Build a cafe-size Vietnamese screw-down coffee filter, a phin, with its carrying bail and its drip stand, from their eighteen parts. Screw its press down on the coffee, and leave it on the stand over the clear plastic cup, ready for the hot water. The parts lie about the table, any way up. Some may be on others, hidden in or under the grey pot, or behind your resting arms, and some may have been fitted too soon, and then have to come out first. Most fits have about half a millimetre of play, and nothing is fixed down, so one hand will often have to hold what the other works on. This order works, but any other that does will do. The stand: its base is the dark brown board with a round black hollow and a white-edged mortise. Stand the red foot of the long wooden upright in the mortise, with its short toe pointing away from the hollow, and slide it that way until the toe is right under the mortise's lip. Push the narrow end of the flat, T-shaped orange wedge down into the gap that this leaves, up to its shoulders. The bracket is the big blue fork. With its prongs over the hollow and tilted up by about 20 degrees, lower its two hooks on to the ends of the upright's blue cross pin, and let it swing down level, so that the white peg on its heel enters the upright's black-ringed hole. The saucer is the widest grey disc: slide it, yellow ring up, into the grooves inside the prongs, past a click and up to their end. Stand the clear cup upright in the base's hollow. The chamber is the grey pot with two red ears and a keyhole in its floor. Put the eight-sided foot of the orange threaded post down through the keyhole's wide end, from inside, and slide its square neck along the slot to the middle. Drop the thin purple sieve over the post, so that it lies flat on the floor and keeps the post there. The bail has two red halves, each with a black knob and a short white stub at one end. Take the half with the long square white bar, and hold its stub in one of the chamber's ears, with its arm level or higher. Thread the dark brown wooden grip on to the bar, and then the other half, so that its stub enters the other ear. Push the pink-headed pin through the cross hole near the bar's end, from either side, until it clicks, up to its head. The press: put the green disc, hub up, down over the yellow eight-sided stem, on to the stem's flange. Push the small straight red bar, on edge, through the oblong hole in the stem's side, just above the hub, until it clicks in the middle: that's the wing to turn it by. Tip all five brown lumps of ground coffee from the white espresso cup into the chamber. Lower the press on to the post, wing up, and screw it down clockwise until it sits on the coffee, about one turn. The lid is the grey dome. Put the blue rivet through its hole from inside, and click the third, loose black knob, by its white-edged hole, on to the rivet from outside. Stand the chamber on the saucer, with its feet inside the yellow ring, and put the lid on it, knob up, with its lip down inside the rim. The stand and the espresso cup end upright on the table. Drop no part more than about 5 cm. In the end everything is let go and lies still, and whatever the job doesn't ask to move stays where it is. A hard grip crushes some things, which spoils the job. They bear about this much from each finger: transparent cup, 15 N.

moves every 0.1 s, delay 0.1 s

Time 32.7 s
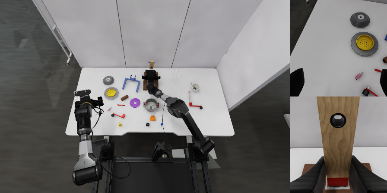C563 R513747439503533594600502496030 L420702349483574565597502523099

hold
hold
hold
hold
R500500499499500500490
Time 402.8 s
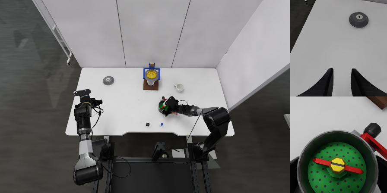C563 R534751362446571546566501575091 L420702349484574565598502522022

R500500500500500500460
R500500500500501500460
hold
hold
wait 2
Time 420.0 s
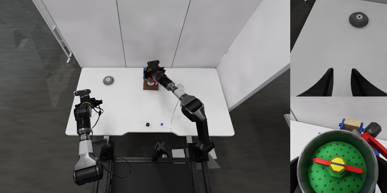C563 R512718418481564574597502523091 L420702349484574565598502522022

R502505498
R502501498 L510501510500496489500
R502496498 L519501521499493478500
R502492499 L533502535497487464500
R501489499 L544504543495484455500
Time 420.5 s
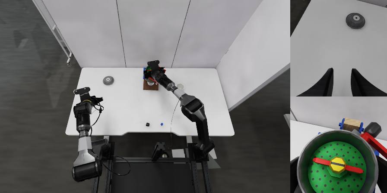C563 R512718418482565574597502523091 L424702355493577564595485529022

R500487500 L552505547492481450500
R499485501 L555505548489480449500
R497485502 L557505547485479449500
R497486503502500502490 L558505547483479450500
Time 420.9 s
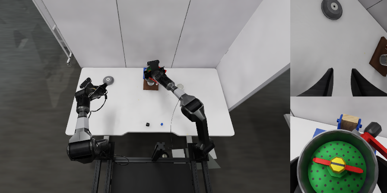C563 R513718417484568572597500523091 L440704372523580555565445552022

R497486503502500503490 L559506545480479451500
R497485503502500503490 L560506544478480452500
R497485503503500503490 L560506543475481453500
R497485503503500503490 L560506542473481454500
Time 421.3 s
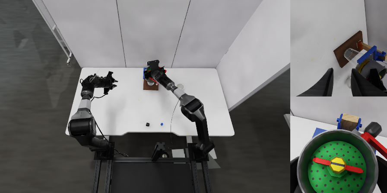C563 R513718417484568571597499522091 L457707388551573546517439577022

R497486503503500503490 L559507539470483455500
R497487503503499503490 L559507536469484456500
R497488503503499502490 L553507530470487461500
R498489503503499502490 L547506526473488466500
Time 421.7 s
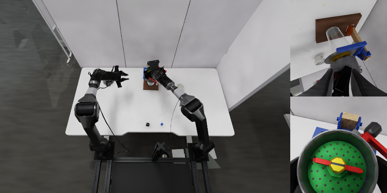C563 R513719416484570570598501521091 L474711402573558538476470592022

R499485504504499501490 L536503518478492474500
R499483504505499501490 L528501513483494480500
R499484504504499501490 L518498505490498488500
R499485504504499501490 L512496500495500493500
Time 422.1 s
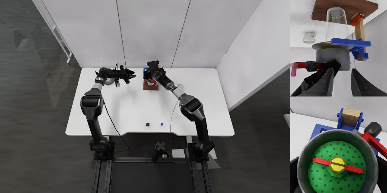C563 R513720416484570569598501521091 L483715408581548535463496593022

R499486503504499501490 L508495496498501496500
R499487503504499501490 L506496495499502498500
R499488503503499501490 L506496495
R499489503503499501490 L506497495
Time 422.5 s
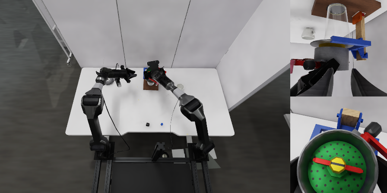C563 R513719417485570570598501521091 L483714409581547534462498593022

R499490502503499501490 L505497496
R499493501 L503497497
R499494501 L501498499
R498497501 L500498500
